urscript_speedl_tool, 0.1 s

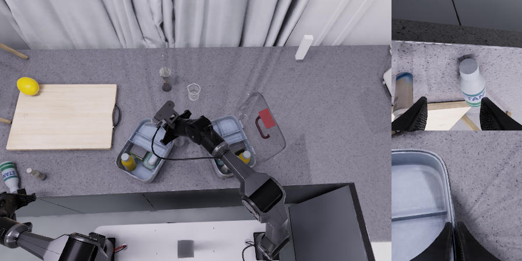R -70 921 394, -50 79 34, 58 1 81, 3. L -549 932 156, -31 80 51, -94 -19 -27, 46. Camera 1013, 3 92 38, 100 -4 0

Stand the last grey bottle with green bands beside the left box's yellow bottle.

speedl(in_tool([0.000, 0.000, 0.000, 0.00, 0.00, 0.00]), a=5) # right
rq_move(255) # right
speedl(in_tool([0.011, 0.043, 0.024, -0.07, -0.03, -0.42]), a=5) # left
rq_move(136) # left
